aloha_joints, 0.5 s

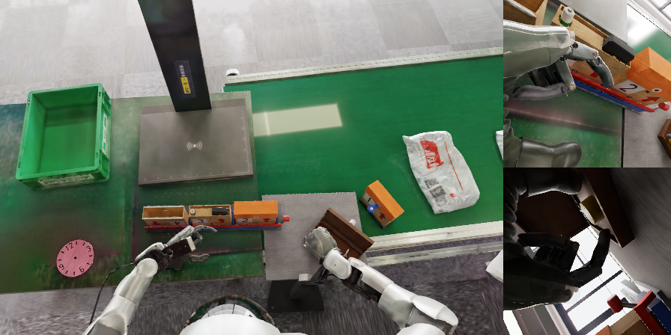R joints -34 -48 69 -93 74 7 5, 379 -271 27, 44 -35 -82, 59 81 -3, 42, tips 23 108 121, 23 158 124, 2 108 56, -15 114 66, -36 110 60. L joints -20 17 -31 -76 -4 -23 -17, 358 107 130, -28 -89 -37, -94 33 -9, 68, tips 22 -102 130, 23 -182 126, 2 -109 60, -15 -115 69, -37 -114 64. Camera 73 -34 1300, 43 -1 -90, -3 -100 -1
[-0.347, 0.297, -0.541, -1.334, -0.071, -0.405, -0.292, 0.74, 0.022, -0.102, 0.130, 0.023, -0.182, 0.126, 0.002, -0.109, 0.060, -0.015, -0.115, 0.069, -0.037, -0.114, 0.064, -0.598, -0.832, 1.200, -1.616, 1.286, 0.119, 0.093, 0.46, 0.023, 0.108, 0.121, 0.023, 0.158, 0.124, 0.002, 0.108, 0.056, -0.015, 0.114, 0.066, -0.036, 0.110, 0.060]

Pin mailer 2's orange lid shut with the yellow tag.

[-0.347, 0.297, -0.541, -1.334, -0.071, -0.405, -0.292, 0.78, 0.022, -0.102, 0.129, 0.023, -0.182, 0.126, 0.002, -0.109, 0.060, -0.015, -0.115, 0.069, -0.037, -0.114, 0.064, -0.616, -0.827, 1.219, -1.583, 1.282, 0.091, 0.098, 0.00, 0.023, 0.113, 0.117, 0.023, 0.145, 0.121, 0.002, 0.108, 0.056, -0.015, 0.114, 0.066, -0.036, 0.110, 0.060]
